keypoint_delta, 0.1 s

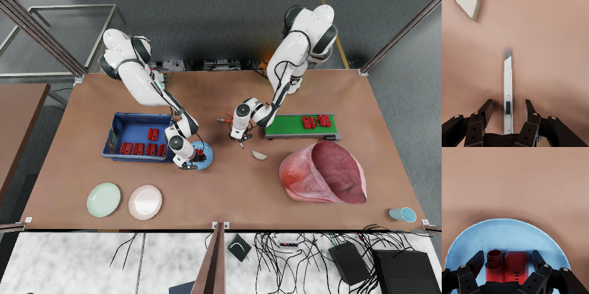R -173 1039 280, 10 99 1, -99 10 -4, 80. L 101 1042 450, 0 100 0, -91 0 -42, 54. Camera 1056, -1 94 34, 100 2 0

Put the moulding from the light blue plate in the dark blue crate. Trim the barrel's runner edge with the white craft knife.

R500500500460504498540496502 L500500500536500517464500483
